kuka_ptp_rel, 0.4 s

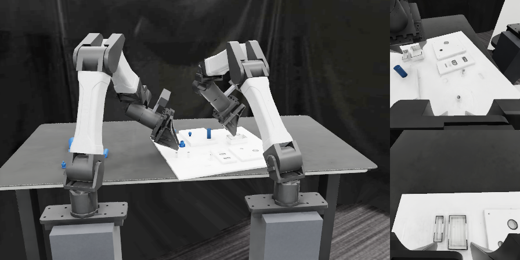R joints 17 133 113 -70 42 96, 459 -191 53, 20 -65 -74, -97 -22 -7, 58. L joints -18 113 69 -25 58 70, 344 13 46, -8 -87 -49, -99 13 -7, 30. Camera -843 66 496, 94 -9 -32, -10 -100 0

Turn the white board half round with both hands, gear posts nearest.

R: PTP_REL {A1 0.03, A2 0.28, A3 -0.84, A4 0.74, A5 0.24, A6 -0.65}
R: GRIP(51.8)
L: PTP_REL {A1 -0.13, A2 0.76, A3 -0.11, A4 0.23, A5 0.11, A6 -0.19}
L: GRIP(29.4)
